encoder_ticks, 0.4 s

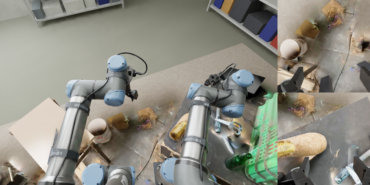R joints -115 -73 -114 -71 100 -56, 341 -458 291, 26 6 -96, 51 -86 8, 73. L joints -96 -71 -106 -86 90 16, 367 25 339, 12 -2 -99, -40 -92 -3, 88. Camera -120 -32 1081, 57 -2 -82, -6 -100 -2
742,1220,751,1240,3183,1410,73,953,1238,842,1074,3071,2231,88

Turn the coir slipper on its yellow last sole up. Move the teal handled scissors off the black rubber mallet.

601,1052,816,1242,3179,1059,67,770,1151,811,1155,3061,2151,88
